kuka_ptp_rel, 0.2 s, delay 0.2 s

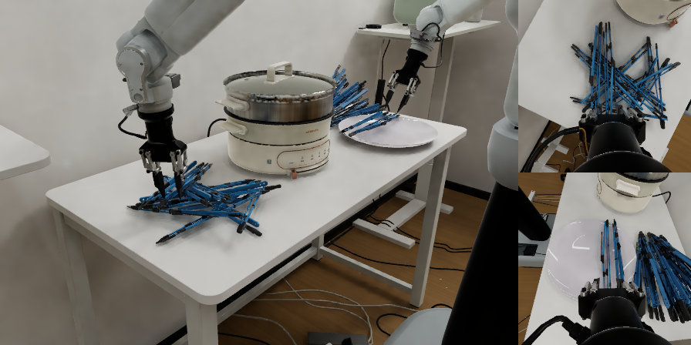R joints 29 35 -109 50 46 29 -51, 520 -452 71, 14 42 -90, 99 -2 14, 44. L joints -33 -61 133 -44 -82 9 53, 574 423 56, -3 -9 -100, -87 -48 7, 35. Camera -132 948 483, 61 -69 -40, -75 -66 0

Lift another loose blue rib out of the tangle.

R: PTP_REL {A1 0.00, A2 0.04, A3 0.01, A4 -0.07, A5 0.05, A6 0.01, A7 -0.07}
R: GRIP(44.9)
L: GRIP(30.3)
